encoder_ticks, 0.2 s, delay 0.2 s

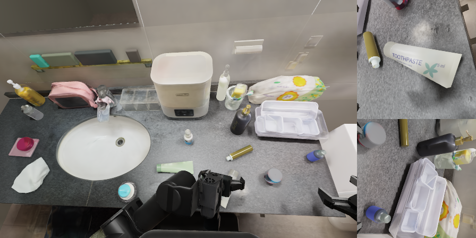R joints 37 -8 -54 -141 -4 44 67, 252 -435 162, 75 28 -60, 36 -93 1, 107. L joints -9 8 -47 -125 -89 -49 -88, 267 -104 108, 44 -36 -83, 23 93 -28, 107. Camera 153 3 792, 46 11 -88, 6 -99 -10
2467,1957,1430,442,2003,2550,2809,107,1950,2141,1510,631,1038,1487,1049,107

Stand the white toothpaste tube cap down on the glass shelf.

2467,1957,1430,442,2003,2550,2809,107,1911,2126,1392,655,930,1379,1033,107
